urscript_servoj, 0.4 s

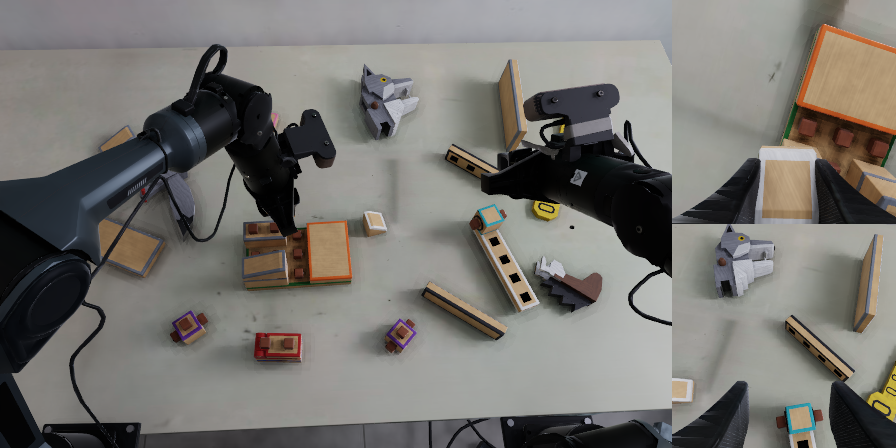R joints 11 69 -47 -1 30 1, 324 -244 232, 69 12 -72, 17 -99 0, 42. L joints -32 117 -86 -9 60 42, 338 56 104, 4 -16 -99, -94 -33 2, 30. Camera 4 0 717, 44 -3 -90, -2 -100 2
servoj([0.1892, 1.1968, -0.8163, -0.0161, 0.5207, 0.0256]) # right
rq_move(147) # right
servoj([-0.5586, 2.0348, -1.5061, -0.1534, 1.0505, 0.7391]) # left
rq_move(177) # left

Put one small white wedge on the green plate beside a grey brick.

rq_move(142) # right
servoj([-0.5761, 2.0364, -1.4665, -0.2340, 1.0006, 1.0107]) # left
rq_move(255) # left
